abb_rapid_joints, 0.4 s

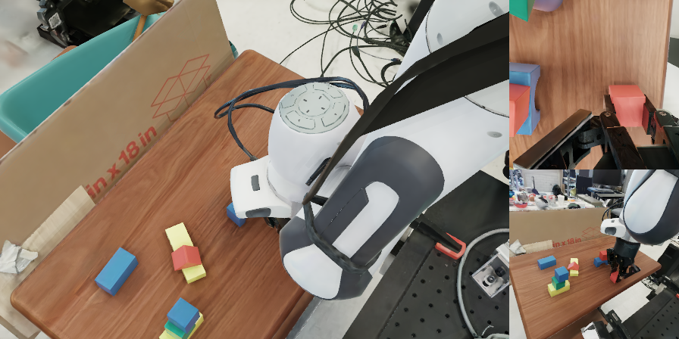R joints 5 29 -3 -140 2 170 -90, 466 15 21, 0 -1 -100, -100 -1 0, 29. Camera 291 331 836, 32 -40 -86, -78 -62 0
MoveAbsJ [5.3,28.9,-3.0,-140.2,2.0,169.5,-89.8], vmax, fine, tool0;
g_MoveTo 28.6;

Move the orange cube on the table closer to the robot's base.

MoveAbsJ [4.4,28.9,-2.1,-140.1,2.3,169.1,-90.8], vmax, fine, tool0;
g_MoveTo 50.9;
